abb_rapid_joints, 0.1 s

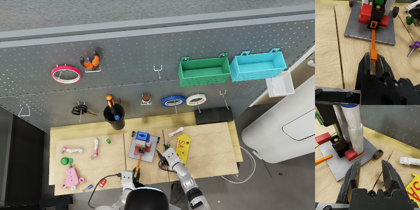R joints -14 -15 30 20 14 -1 14, 296 -19 103, 68 60 -42, 65 -76 -2, 37. L joints 15 28 -42 -2 -21 -7 27, 193 88 70, 84 -15 -52, -15 -99 4, 12. Camera 75 -10 1257, 36 2 -93, 8 -100 1
T_ROB_R: MoveAbsJ [-13.7,-14.6,30.2,20.3,13.6,-0.6,13.8], vmax, fine, tool0;
T_ROB_R: g_MoveTo 36.6;
T_ROB_L: MoveAbsJ [14.9,27.7,-41.7,-1.7,-20.7,-7.4,26.7], vmax, fine, tool0;
T_ROB_L: g_MoveTo 11.8;

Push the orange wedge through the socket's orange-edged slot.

T_ROB_R: g_MoveTo 36.7;
T_ROB_L: MoveAbsJ [13.5,27.2,-41.5,-0.6,-21.1,-7.8,26.3], vmax, fine, tool0;
T_ROB_L: g_MoveTo 0.0;
